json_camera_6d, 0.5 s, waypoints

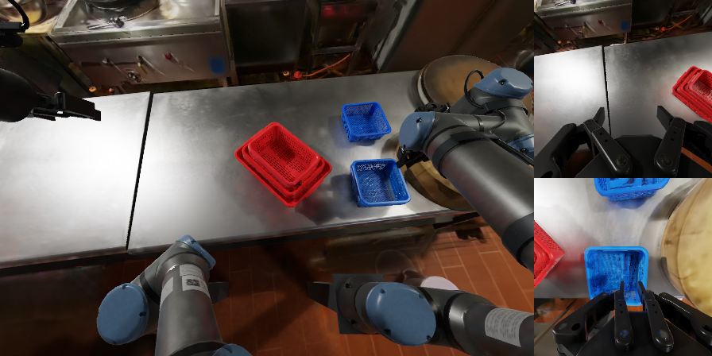R 449 -46 680, -7 45 89, 100 -3 9, 26. L -396 -129 435, -2 -5 100, 100 0 2, 88. Camera 768, -1 -43 -90
{"right": {"position": [0.449, -0.046, 0.680], "rotation": [-0.061, -0.895, 0.442, 0.996, -0.026, 0.086], "gripper": 0.026}, "left": {"position": [-0.396, -0.129, 0.435], "rotation": [0.002, -0.999, -0.054, 1.000, 0.002, 0.018], "gripper": 0.088}}

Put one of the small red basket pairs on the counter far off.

{"right": {"position": [0.244, -0.143, 0.712], "rotation": [-0.489, -0.781, 0.389, 0.869, -0.402, 0.288], "gripper": 0.026}, "left": {"position": [-0.396, -0.129, 0.435], "rotation": [0.002, -0.999, -0.054, 1.000, 0.002, 0.018], "gripper": 0.088}}
